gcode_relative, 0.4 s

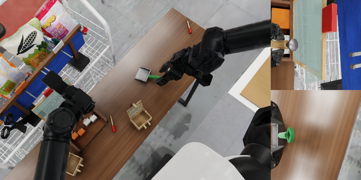R 392 -375 68, 41 13 -90, -31 95 -1, 45. L 555 -44 119, 36 -1 -93, 1 -100 1, 18. Camera 169 43 1054, 24 -29 -93, -76 -65 0

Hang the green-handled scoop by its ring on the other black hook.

T1 G91 G1 X3.7 Y1.2 Z-8.3 A0.0 B0.0 C0.0 S45.7
T2 G91 G1 X0.0 Y0.0 Z0.0 A0.0 B0.0 C0.0 S0.0
